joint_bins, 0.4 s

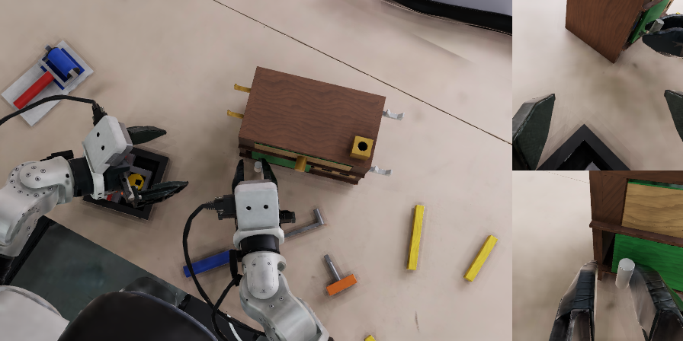R joints -30 -23 53 -22 38 27 -35, 278 55 54, 77 54 -34, 57 -82 -1, 25. L joints 13 35 16 -28 -35 34 -38, 233 160 53, 68 -61 -39, -55 -79 27, 82. Camera 146 -27 832, 17 10 -98, 50 -87 0

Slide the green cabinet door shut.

126 137 132 132 126 130 123 74 128 128 128 128 128 128 128 255
